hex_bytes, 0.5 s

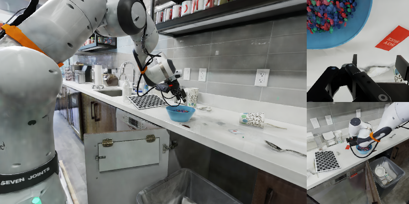R 197 197 999, 51 82 26, -43 -2 90, 65. Camera 290, 1 21 98, 100 -3 0

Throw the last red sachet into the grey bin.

7F297398F7F07877D7464
